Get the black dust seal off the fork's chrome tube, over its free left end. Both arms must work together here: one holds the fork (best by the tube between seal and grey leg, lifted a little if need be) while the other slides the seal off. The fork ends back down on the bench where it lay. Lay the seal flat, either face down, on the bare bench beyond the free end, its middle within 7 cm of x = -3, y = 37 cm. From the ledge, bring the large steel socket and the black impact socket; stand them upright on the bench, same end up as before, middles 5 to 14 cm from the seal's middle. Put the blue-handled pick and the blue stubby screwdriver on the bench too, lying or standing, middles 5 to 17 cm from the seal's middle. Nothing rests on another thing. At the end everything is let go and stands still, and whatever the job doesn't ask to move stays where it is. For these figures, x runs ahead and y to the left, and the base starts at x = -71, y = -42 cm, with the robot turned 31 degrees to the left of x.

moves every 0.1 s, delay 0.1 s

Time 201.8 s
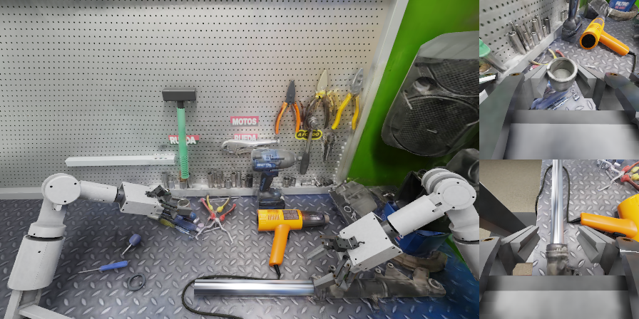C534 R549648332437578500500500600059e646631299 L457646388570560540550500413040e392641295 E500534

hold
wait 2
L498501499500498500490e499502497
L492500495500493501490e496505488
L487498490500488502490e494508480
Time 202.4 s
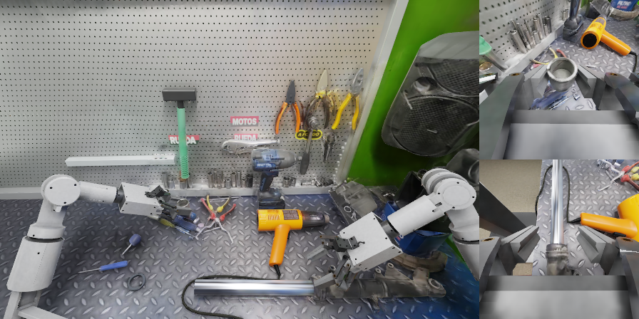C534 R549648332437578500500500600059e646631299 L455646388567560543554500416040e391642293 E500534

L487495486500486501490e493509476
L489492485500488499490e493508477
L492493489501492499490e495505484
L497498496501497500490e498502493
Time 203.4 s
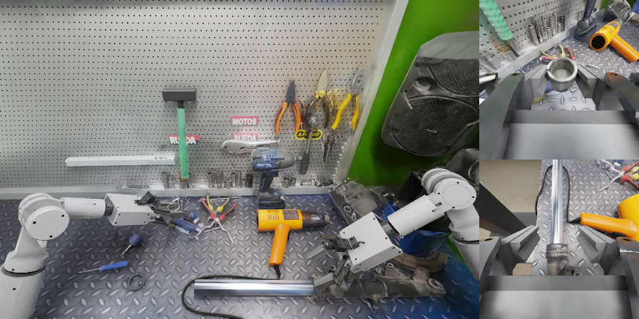C534 R549648332437578500500500600059e646631299 L450643383558560556569500428040e387646282 E500534

L485525500496489502490e494505481
L479533498496485503490e491507471
L475537495497482503490e488507464
L475536490498481503490e487506458
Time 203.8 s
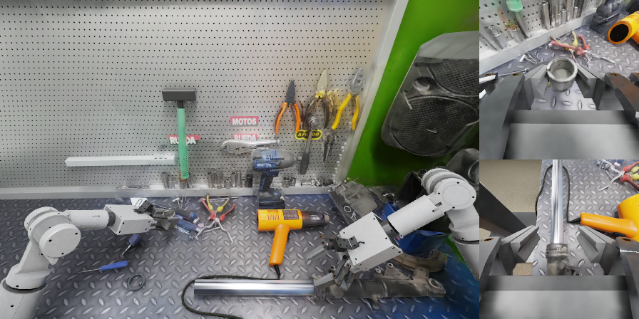C534 R549648332437578500500500600059e646631299 L442656382542565564584499445040e384647272 E500534

L477532486500483503490e488504457
L481527482502485502490e488501455
L487520479503488500490e488499456
L493513478504491500490e490497461
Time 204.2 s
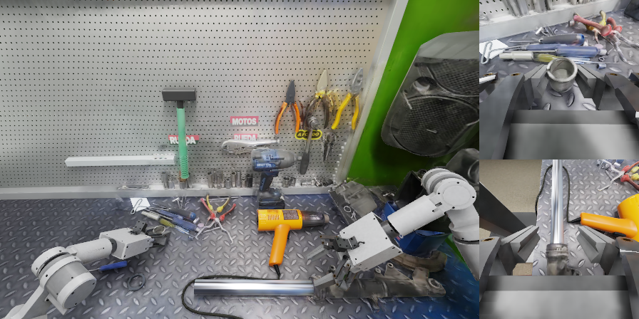C534 R549648332437578500500500600059e646631299 L434667375525563573594501467040e380648255 E500534

L498508480504493500490e492496468
L501504483503495499490e495497476
L501502490e497498486
L500501496e499499495
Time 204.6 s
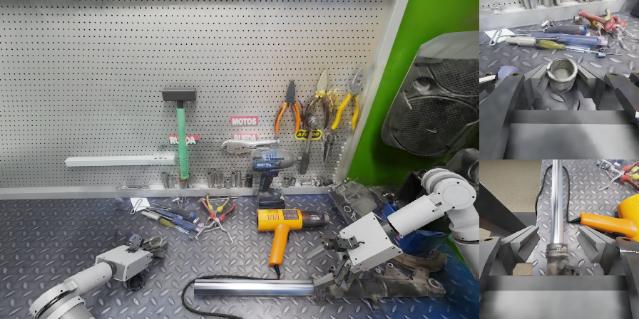C534 R549648332437578500500500600059e646631299 L434669368520560577597501474040e377647244 E500534

hold
hold
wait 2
L500502500
L500503500
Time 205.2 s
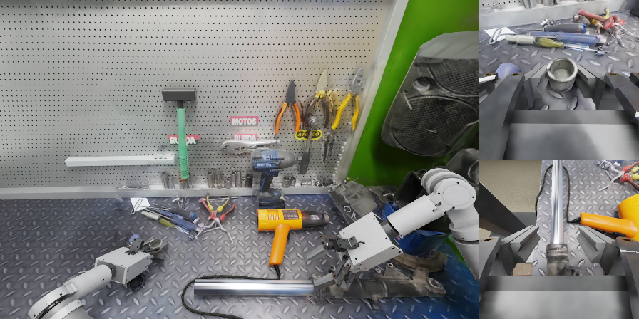C534 R549648332437578500500500600059e646631299 L434669368520560578597501474040e377647243 E500534

L500503500
L500503500e490499504
L500503500e489498505
L499504500
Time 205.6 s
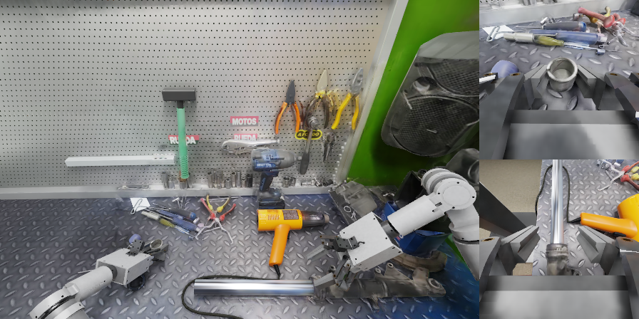C534 R549648332437578500500500600059e646631299 L434670368520560578597500475040e375646244 E500534

L499504500
L500504500
L500503500
L500500500
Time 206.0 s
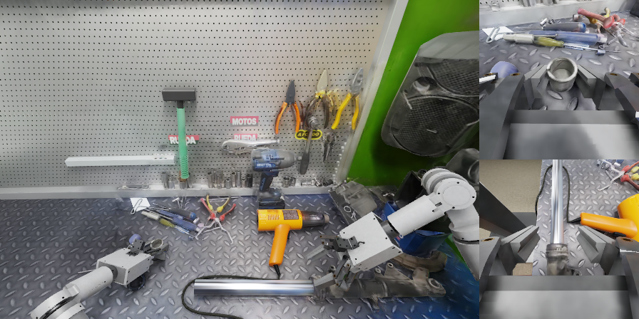C534 R549648332437578500500500600059e646631299 L435670368521559578597500474040e374646244 E500534

hold
hold
hold
hold
L500501500500500500514
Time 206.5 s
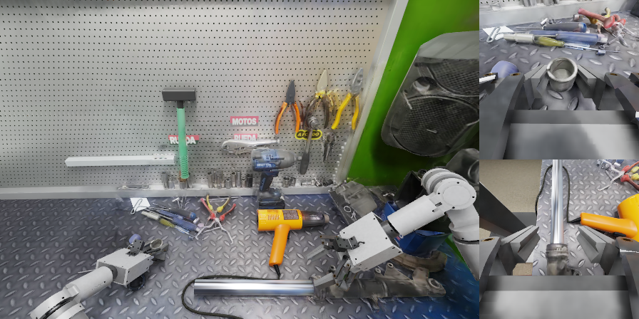C534 R549648332437578500500500600059e646631299 L434670368520559578597500474040e374646244 E500534

L500500500500500500512
L500499500500500500509
hold
L501492505
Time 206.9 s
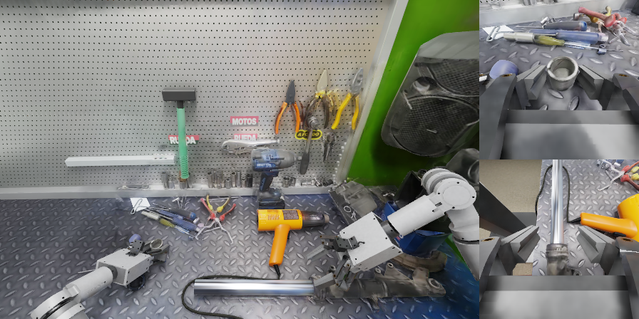C534 R549648332437578500500500600059e646631300 L434670368520559578597501474050e374646246 E500534

L503485510e499502522
L506478516e503503531
L508473520501500500500
L519468527505501498500
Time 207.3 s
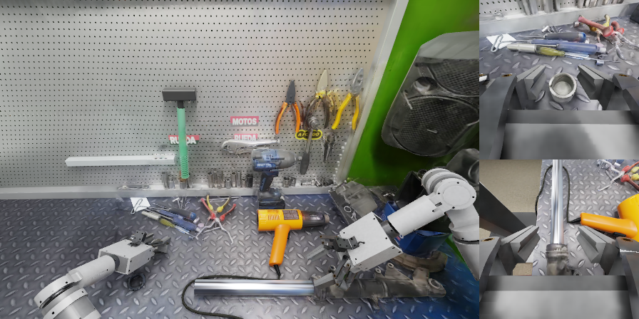C534 R549648332437578500500500600059e646631299 L436662374520560578597501475050e377647256 E500534

L528464532508503497500
L529464533508503497500
L529464533508502497500
L530464533509502498500
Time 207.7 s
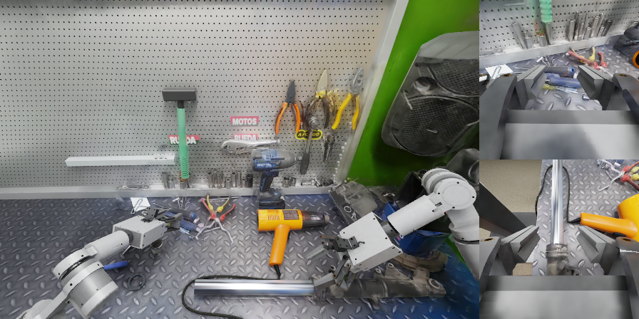C534 R549648332437578500500500600059e646631299 L448647388525549583596500471050e383647270 E500534

L529463533509502498500e511493537
L517478519505501498500e503495524
L504494505
hold
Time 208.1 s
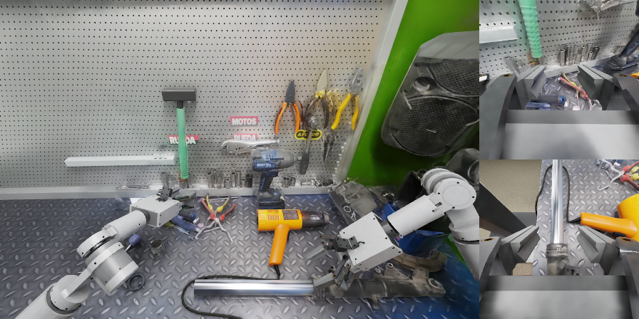C534 R549648332437578500500500600059e646631299 L456637397528542587595500469050e387646279 E500534

hold
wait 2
L505501501e500499504
L517503505500501499500e503497510
L533506509500502498500e508495518
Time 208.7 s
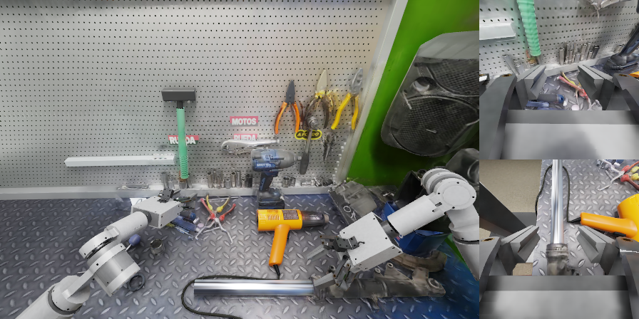C534 R549648332437578500500500600059e646631300 L459639397528542586595500469050e388645282 E500534

L547507512500503498500e512492526
L555509515501503498500e516488532
L559510517502503498500e518485535
L559509519503503499500e520481538
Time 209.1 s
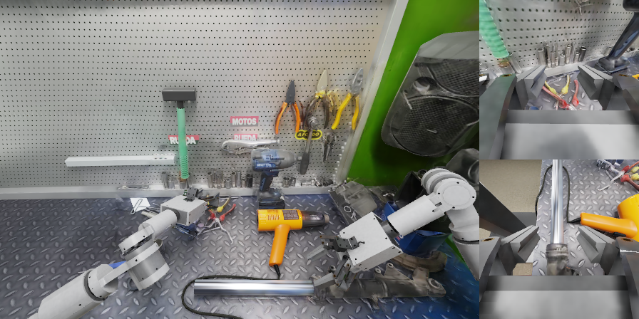C534 R549648332437578500500500600059e646631299 L481644403533540585594496465050e393640294 E500534

L554509523504502500500e521478539
L547507526505501501500e522476537
L538504528505501501500e521474534
L529501530505500501500e519475530
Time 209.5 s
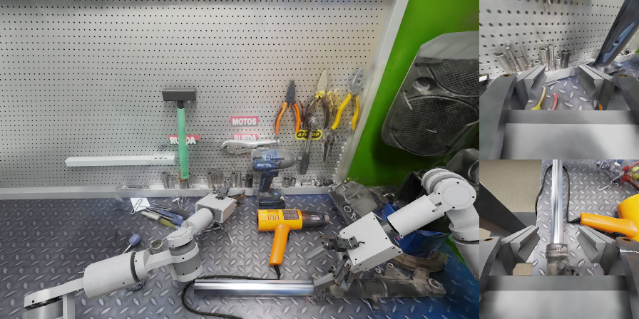C534 R549648332437578500500500600059e646631299 L502648414535535587593497464050e402630309 E500534

L520498530506499501500e517476526
L513495527506499501500e513480520
L508494521504499501500e509485514
L504495513e505491508
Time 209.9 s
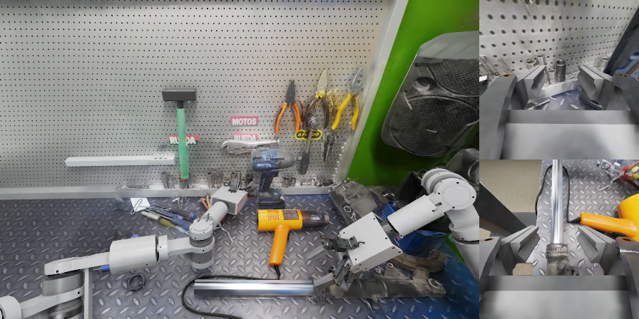C534 R549648332437578500500500600059e646631299 L507647426532529590594501466050e408622318 E500534

L501498505e500497503
hold
hold
hold
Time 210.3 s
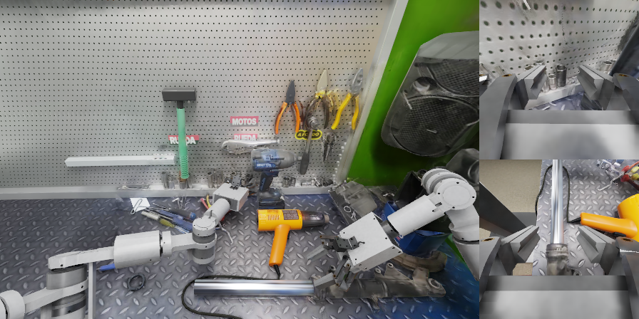C534 R549648332437578500500500600059e646631299 L508646427533529590594501466050e409621319 E500534

hold
L502501502501500499483
L503503504501499499483
L503503505501499500489
L503502505
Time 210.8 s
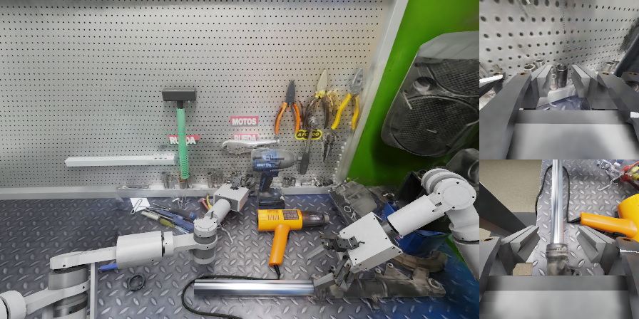C534 R549648332437578500500500600059e646631299 L508648429532528591594500467031e411620319 E500534

L503502505500499500500
L503502504
L502501503
L501502504500499500500e504493505
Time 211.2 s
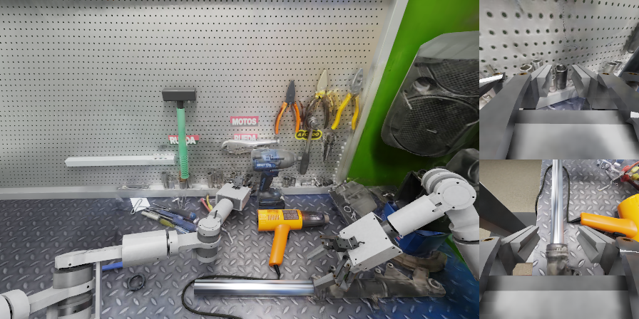C534 R549648332437578500500500600059e646631299 L509648431531528591595500468031e413619320 E500534

L501502504e505492506
L501500504
L501500503501499500500
L501501502
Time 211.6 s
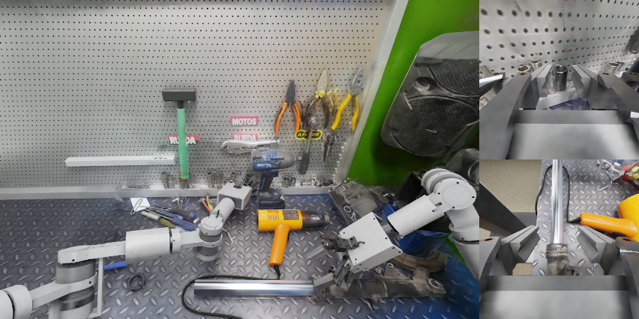C534 R549648332437578500500500600059e646631299 L510649432530527592595500469031e415617321 E500534

L501501501
L501501502500499500500
L501501503e504493505
L501501503e503493506
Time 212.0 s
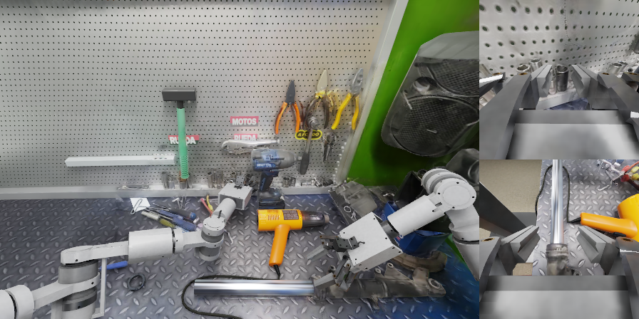C534 R549648332437578500500500600059e646631299 L511649432529527592595500470031e416617321 E500534

L500501504
L501501503500499500500
L501501502
L501501502
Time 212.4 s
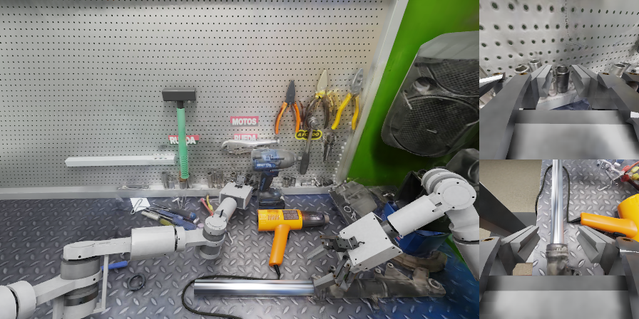C534 R549648332437578500500500600059e646631299 L511650434528527592596500471031e417615322 E500534

L501501502
Le502495503
Le501496503
hold
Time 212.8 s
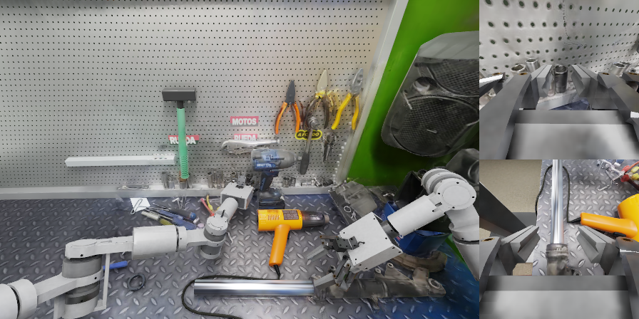C534 R549648332437578500500500600059e646631299 L511650435528527592596500471031e418614322 E500534

hold
hold
hold
hold
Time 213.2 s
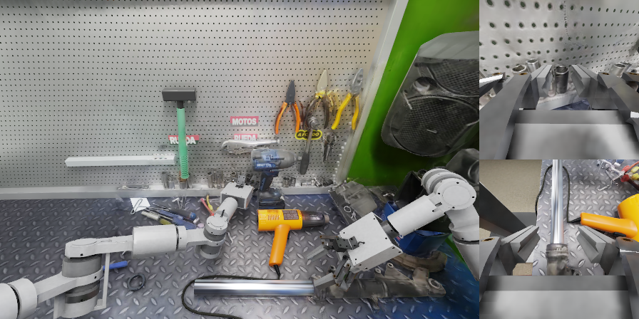C534 R549648332437578500500500600059e646631299 L511650435528527592596500471031e418614322 E500534

L500501501500499501500
L500501502
L501501502499499500500
L501501503
L502501502
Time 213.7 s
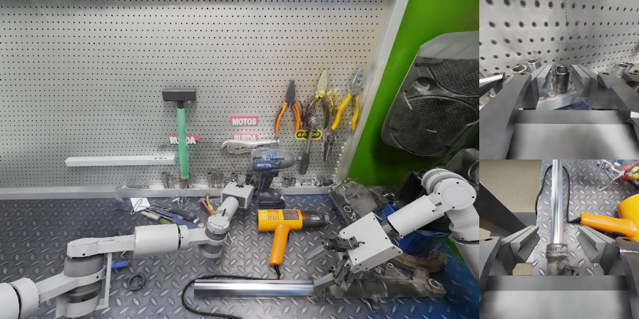C534 R549648332437578500500500600059e646631299 L511650436527528592596501472031e420613322 E500534

L501501503500499500500
L501501503e507493503
L501501503500499501500e507492504
L500501504
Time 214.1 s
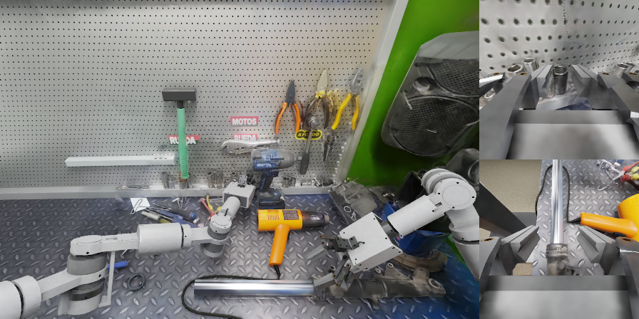C534 R549648332437578500500500600059e646631299 L512651437526528593596501473031e422612323 E500534

L501500502500498500500
L501500502
L501500503
L501500503
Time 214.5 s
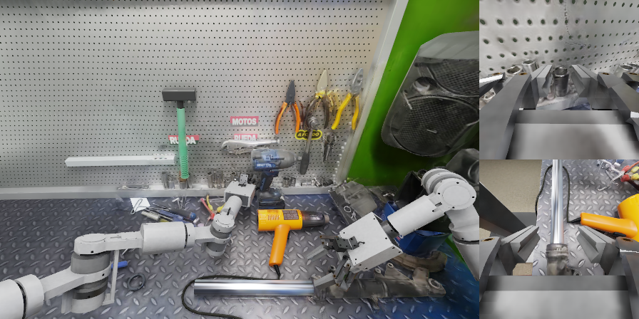C534 R549648332437578500500500600059e646631299 L511651438524528593597501475031e424610323 E500534

L501501503e503493504
L501501503e503492504
L500499504
L500499502
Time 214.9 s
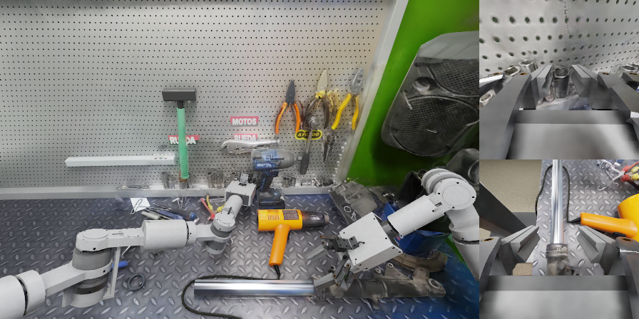C534 R549648332437578500500500600059e646631299 L512651439524528593597501475031e425609324 E500534

hold
hold
hold
L500500500500500501480
L500500500500500501480
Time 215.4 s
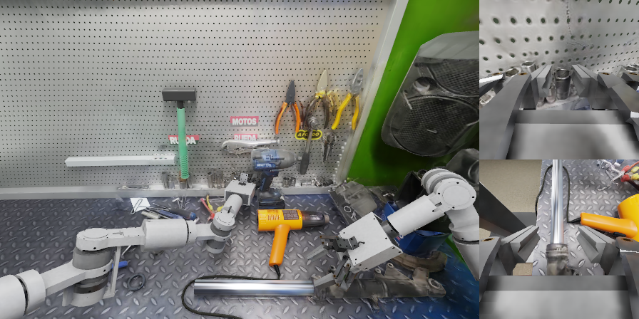C534 R549648332437578500500500600059e646631299 L512651439524528593597501475027e425608324 E500534

L500500500500500500485
L500500500500500500485
L500501500500500500485
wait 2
L500499500
hold
L499499499
L499498499
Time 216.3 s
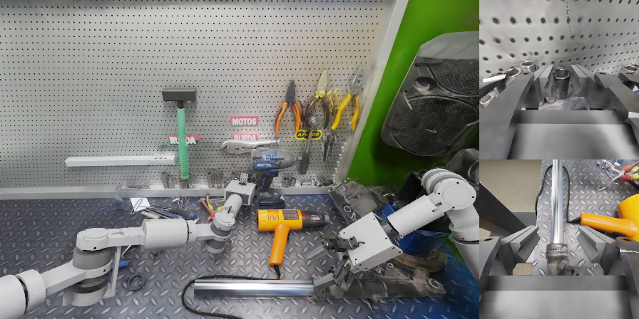C534 R549648332437578500500500600059e646631299 L512651439524528593597501475027e424609324 E500534

L498494493500502500490
L497491487500503500490
L494488481500504500490e471499512
L492484476500505500490e466499512
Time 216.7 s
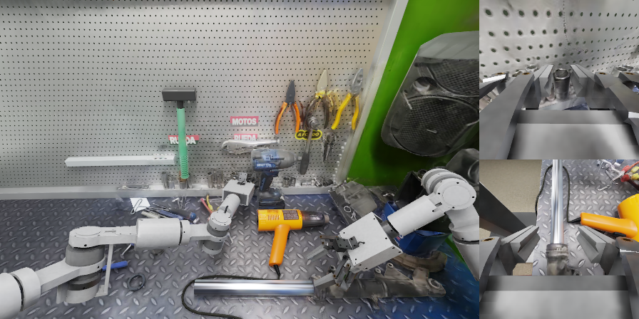C534 R549648332437578500500500600059e646631299 L511647433528528592596501471027e417609327 E500534

L488479469
L488475463
L488475460
L488475460
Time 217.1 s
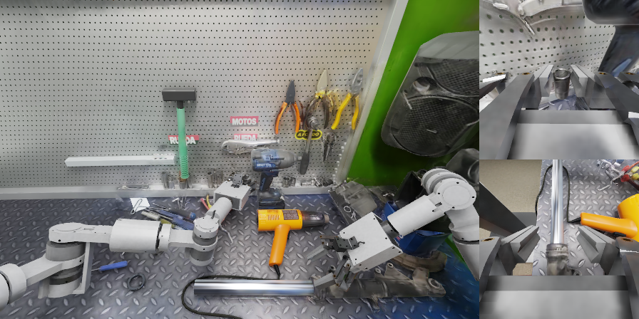C534 R549648332437578500500500600059e646631299 L507637418530528591595501468027e406610329 E500534

L488474460
L488474460
L494486477
L498497495
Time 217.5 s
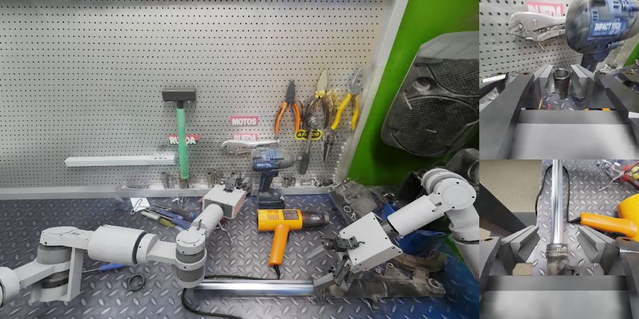C534 R549648332437578500500500600059e646631299 L504627402531528591595501468027e402612328 E500534

hold
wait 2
L494505492500499501490e498508494
L478517469501497502490e492526479
L459527445502494502490e485543461
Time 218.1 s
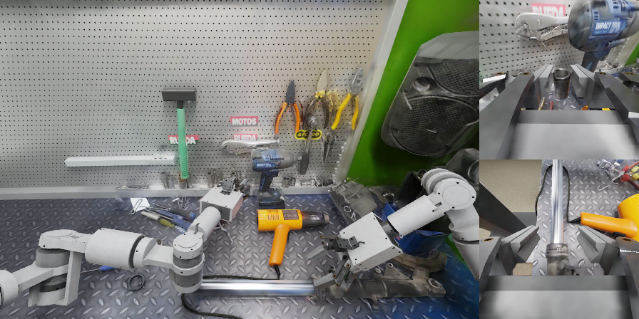C534 R549648332437578500500500600059e646631299 L499630397528527592596503471027e400618322 E500534

L445528434501491501490e481548450
L444520438499490499490e482541450
L460512459498493499490e488526464
L484506484499497500490e495510485
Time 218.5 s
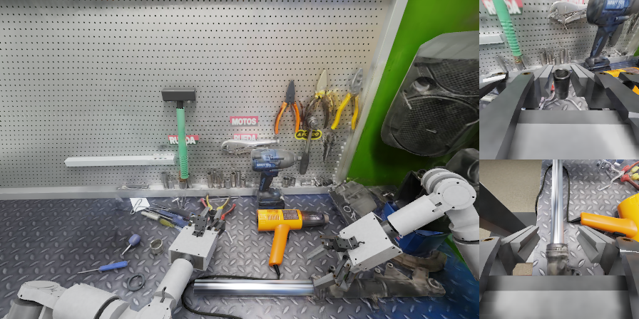C534 R549648332437578500500500600059e646631300 L478639373516528595598503482027e394632307 E500534

L497502497
hold
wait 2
L482515492499496499490e490506490
L442544472499489499490e468518466
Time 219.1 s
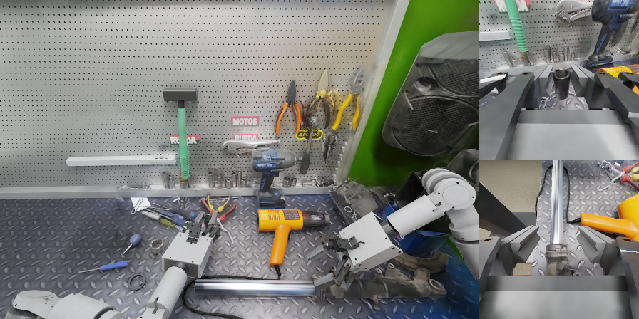C534 R549648332437578500500500600059e646631299 L475640371514528595599502485027e390636300 E500534

L415560451500485499490e452523447
L432545454500489499490e461515455
L471519478499496501490e483506479
L494504496
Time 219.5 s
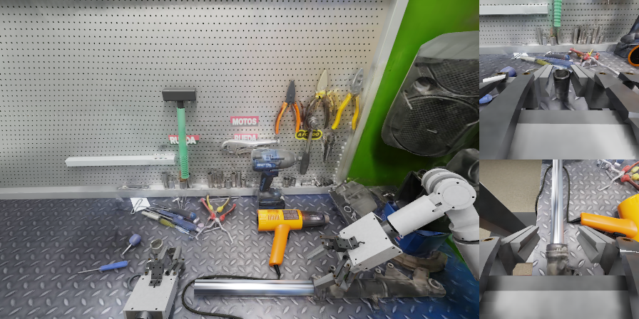C534 R549648332437578500499500600059e646631300 L448659355499528596600501501027e378641287 E500534

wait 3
L500502500
L500503500
L500503500
L500503500
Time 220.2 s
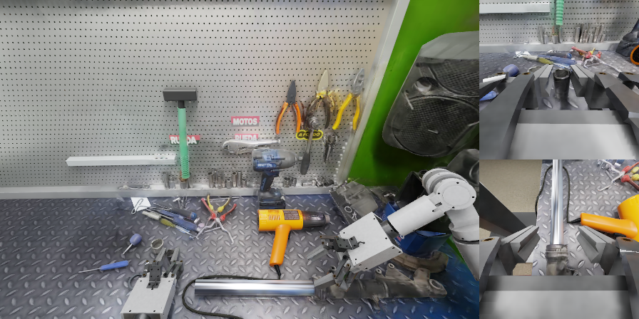C534 R549648332437578500500500600059e646631299 L449659355500528596600501500027e377641287 E500534

L501503500
L500503500
L500504500
L500504500
